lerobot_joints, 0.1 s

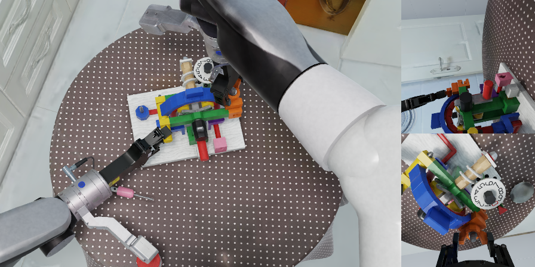R joints 105 -5 -129 -44 55 64 69, 513 -36 182, -4 -13 -99, 90 -43 2, 44. L joints -35 58 81 -102 41 10 22, 435 81 122, 70 -70 -13, -3 16 -99, 16. Camera 123 -6 1075, 32 2 -95, 6 -100 0
{"right_j1.pos": 105.0, "right_j2.pos": -4.7, "right_j3.pos": -129.3, "right_j4.pos": -43.8, "right_j5.pos": 54.5, "right_j6.pos": 64.0, "right_j7.pos": 68.9, "right_grip.pos": 63, "left_j1.pos": -35.0, "left_j2.pos": 57.5, "left_j3.pos": 81.1, "left_j4.pos": -101.5, "left_j5.pos": 40.7, "left_j6.pos": 9.7, "left_j7.pos": 22.1, "left_grip.pos": 23}

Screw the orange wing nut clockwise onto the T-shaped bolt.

{"right_j1.pos": 105.0, "right_j2.pos": -4.7, "right_j3.pos": -129.3, "right_j4.pos": -43.8, "right_j5.pos": 54.5, "right_j6.pos": 64.0, "right_j7.pos": 68.9, "right_grip.pos": 87, "left_j1.pos": -35.0, "left_j2.pos": 57.5, "left_j3.pos": 81.1, "left_j4.pos": -101.5, "left_j5.pos": 40.7, "left_j6.pos": 9.7, "left_j7.pos": 22.1, "left_grip.pos": 0}
